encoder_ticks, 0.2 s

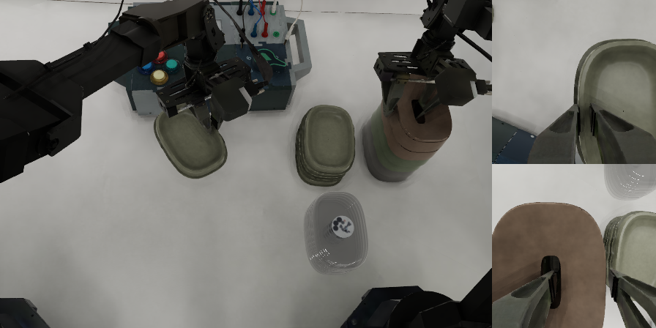R joints -8 23 4 1 83 170, 365 -340 152, -35 8 -93, -1 100 9, 48. L joints -33 37 -14 -18 78 122, 355 -12 117, -32 -14 -94, -49 87 4, 7. Camera 4 -2 767, 39 -9 -92, -4 -100 8
1958,2308,2098,2064,2991,3988,48,1672,2468,1892,1848,2938,3435,7

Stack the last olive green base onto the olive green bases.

1958,2308,2098,2064,2991,3988,47,1650,2429,1934,1794,2830,3191,0
